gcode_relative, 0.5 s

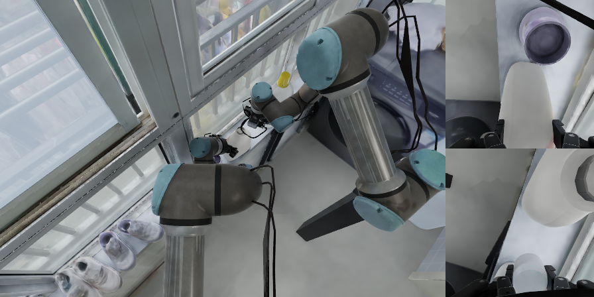R 559 -356 148, 9 -21 -97, 94 34 1, 41. L 569 -181 113, 3 -58 -82, 100 5 0, 60. Camera 206 220 1220, 31 -30 -90, -70 -72 0

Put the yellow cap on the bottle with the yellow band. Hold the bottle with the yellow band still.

T1 G91 G1 X8.1 Y87.5 Z50.0 A-0.2 B-1.0 C42.2 S0.9
T2 G91 G1 X-0.3 Y0.0 Z0.5 A0.0 B0.0 C0.0 S19.4
